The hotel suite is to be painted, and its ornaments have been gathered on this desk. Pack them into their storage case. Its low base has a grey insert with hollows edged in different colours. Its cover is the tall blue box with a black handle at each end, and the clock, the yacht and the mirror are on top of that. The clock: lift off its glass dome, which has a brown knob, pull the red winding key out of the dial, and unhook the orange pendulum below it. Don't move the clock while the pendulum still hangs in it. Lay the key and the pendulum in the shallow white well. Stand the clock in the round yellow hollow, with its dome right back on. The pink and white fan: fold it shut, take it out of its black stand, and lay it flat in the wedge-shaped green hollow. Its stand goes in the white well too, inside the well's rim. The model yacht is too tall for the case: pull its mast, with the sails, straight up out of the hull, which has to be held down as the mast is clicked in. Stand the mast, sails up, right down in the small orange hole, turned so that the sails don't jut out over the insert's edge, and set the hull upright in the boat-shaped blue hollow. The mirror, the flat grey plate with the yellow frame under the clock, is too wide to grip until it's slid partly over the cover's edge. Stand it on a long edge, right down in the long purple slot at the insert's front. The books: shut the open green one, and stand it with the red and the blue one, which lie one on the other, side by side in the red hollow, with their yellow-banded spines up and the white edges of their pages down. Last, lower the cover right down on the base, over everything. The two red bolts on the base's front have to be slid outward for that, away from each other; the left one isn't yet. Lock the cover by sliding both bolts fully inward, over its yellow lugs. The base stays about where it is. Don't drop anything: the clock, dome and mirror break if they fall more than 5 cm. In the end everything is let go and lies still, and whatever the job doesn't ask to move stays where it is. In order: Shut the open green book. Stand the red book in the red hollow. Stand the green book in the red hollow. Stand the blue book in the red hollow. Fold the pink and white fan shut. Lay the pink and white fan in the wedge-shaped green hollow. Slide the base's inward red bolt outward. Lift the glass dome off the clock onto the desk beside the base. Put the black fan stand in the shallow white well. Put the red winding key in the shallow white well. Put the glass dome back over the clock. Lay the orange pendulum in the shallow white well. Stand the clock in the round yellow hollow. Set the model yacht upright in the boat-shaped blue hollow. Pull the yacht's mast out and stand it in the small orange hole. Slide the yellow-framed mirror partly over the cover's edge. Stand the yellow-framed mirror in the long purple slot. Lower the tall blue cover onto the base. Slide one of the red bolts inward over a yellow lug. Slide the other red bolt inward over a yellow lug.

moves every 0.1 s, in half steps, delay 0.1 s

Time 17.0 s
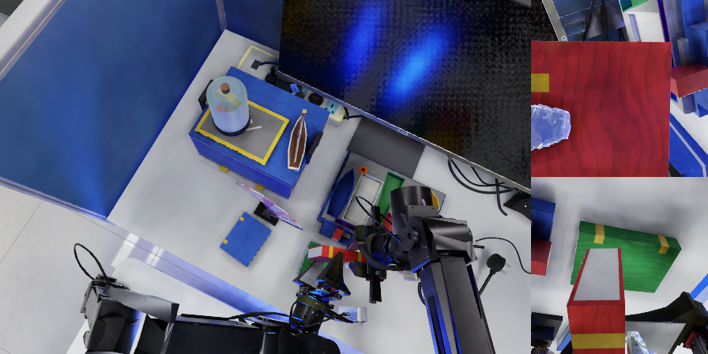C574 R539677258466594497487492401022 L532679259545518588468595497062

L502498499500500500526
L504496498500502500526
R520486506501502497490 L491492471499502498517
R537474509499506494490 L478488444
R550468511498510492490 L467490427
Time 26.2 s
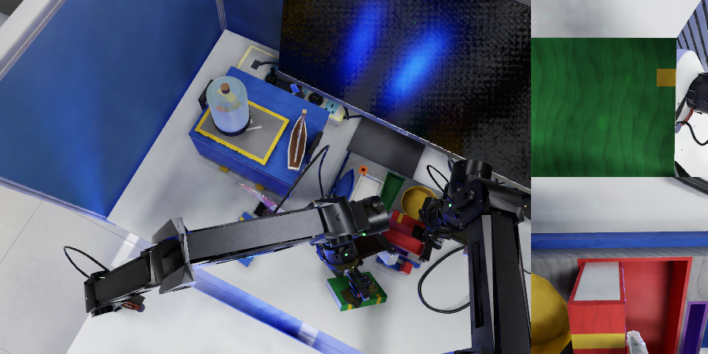C574 R583693274499600499455499411022 L541686241528574439527433431070

L502486490494502496490
L503488492496502495490
L502490495
L501494497
L502494499
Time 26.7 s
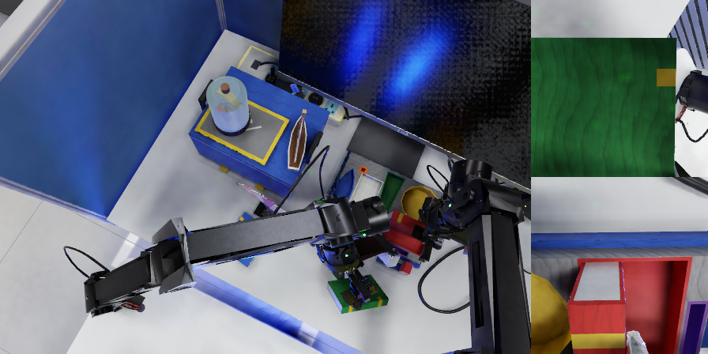C574 R583693274499600499455499411022 L542685240528572437526431432070

L500496500
hold
hold
hold
hold
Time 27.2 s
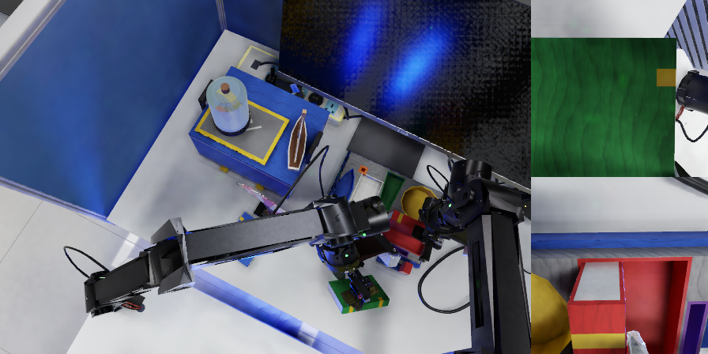C574 R583693274500600499455499411022 L542685240529572437525431432070

hold
R501500502502500499514
R501500502502500499512
R498470496501500502508
R491438486499498503500
R483434459509492505512
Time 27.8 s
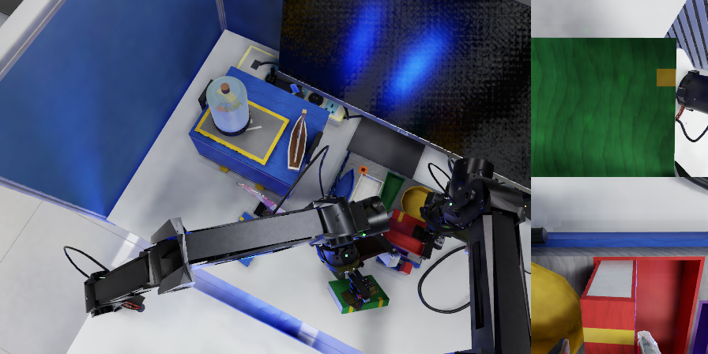C574 R584690276502600503455503411033 L542685240529572437525431432070

R471450430515486508512
R471472441513486509507
R470480448518482509500
R465482437522480509500
R469482446519482511500
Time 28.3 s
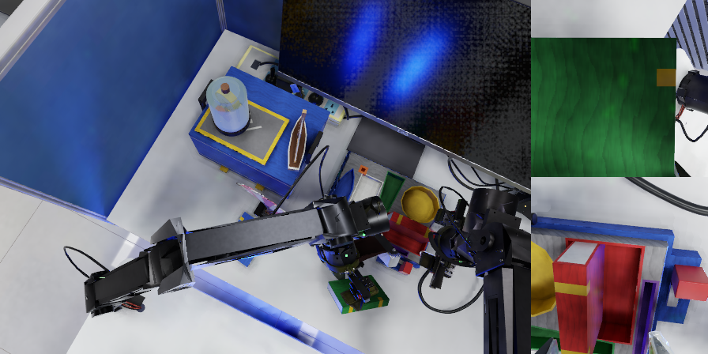C574 R581680264501598518463517409045 L542685240529572437525431432070

R469482450520482510500
R462486439522478509500
R466484448518482509500
R462488454520480510500
R453492443523478511500
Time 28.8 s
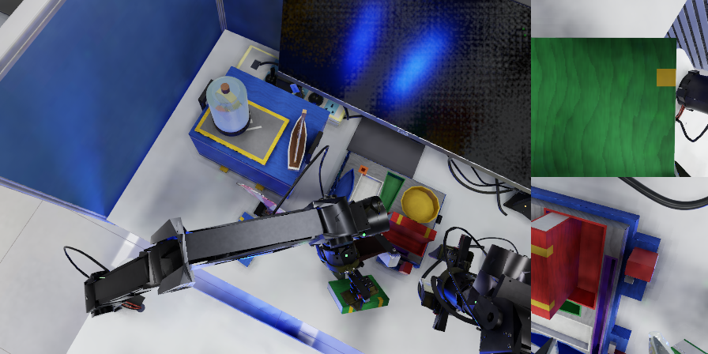C574 R576675252497593536473534410045 L542685240529572437525431432070

R458492454516482510500
R454494460518480509500
R443500450525478510500
R451498459519482511500
R451498468519480511500
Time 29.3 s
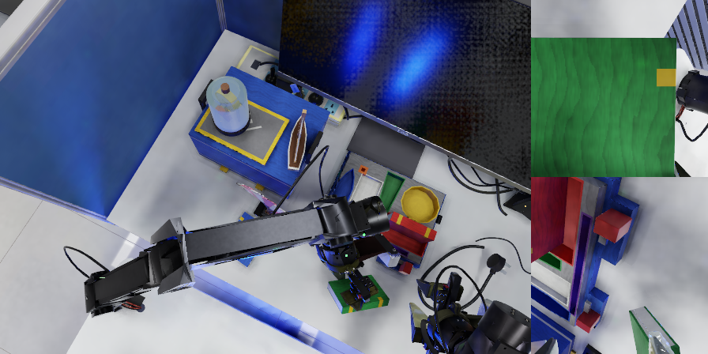C574 R568673241491585552484550415045 L542685240529572437525431432070

R446504466519480511500
R442502463519480511500
R461502479509486509500
R464502482509488509500
R464504480509488509500
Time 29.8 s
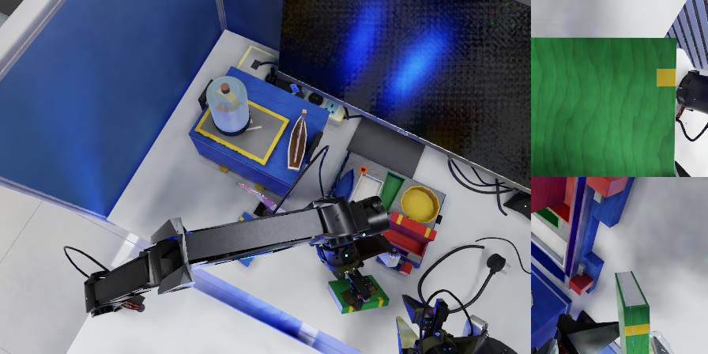C574 R561672235484577562491562422045 L542685240529572437525431432070

R461504479507486510500
R467504483505488511500
R470504483505490511500
R470504483504490509500
R470504483504490509500
